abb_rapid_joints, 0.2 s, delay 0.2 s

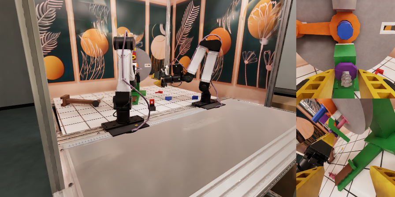R joints 42 80 12 62 1 42, 277 -71 148, 77 63 -12, 42 -63 -65, 70. L joints -36 105 31 79 0 -2, 370 40 181, 81 -58 9, -59 -81 2, 33. Camera -667 608 328, 80 -54 -26, -55 -83 0
T_ROB_R: MoveAbsJ [42.1,80.2,12.0,61.8,1.0,41.8], vmax, fine, tool0;
T_ROB_R: g_MoveTo 69.6;
T_ROB_L: MoveAbsJ [-35.6,105.0,31.2,78.9,0.3,-1.7], vmax, fine, tool0;
T_ROB_L: g_MoveTo 33.0;

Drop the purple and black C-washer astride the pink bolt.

T_ROB_R: g_MoveTo 70.1;
T_ROB_L: MoveAbsJ [-35.8,105.0,29.3,81.7,0.1,-1.5], vmax, fine, tool0;
T_ROB_L: g_MoveTo 22.4;
